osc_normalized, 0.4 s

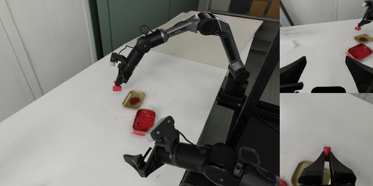R 473 -23 80, 44 29 -85, 54 -84 -1, 10. L 170 280 149, 90 -7 -44, -11 -99 -7, 100. Camera 2 567 593, 40 -68 -61, -86 -51 0

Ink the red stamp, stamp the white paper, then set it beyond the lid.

[-0.022, 0.073, -0.180, -0.004, 0.001, -0.003, 1.00, 0.000, 0.000, 0.000, 0.000, 0.000, 0.000, -1.00]
